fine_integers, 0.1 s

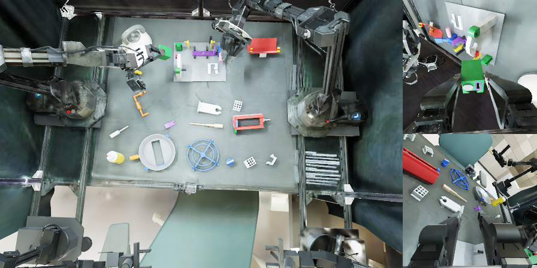R 151 -107 166, -88 32 -34, -1 71 70, 25. L 156 141 164, 38 -65 -66, 1 71 -70, 36. Camera -291 -28 1016, 18 0 -98, 4 -100 0
15136,-10686,16591,4913,-19457,-7899,2460,15565,14066,16402,-1995,25655,-10515,3570

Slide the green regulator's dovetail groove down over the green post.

15132,-10665,16585,4912,-19456,-7908,2488,18054,13026,16654,-2095,25881,-8366,0
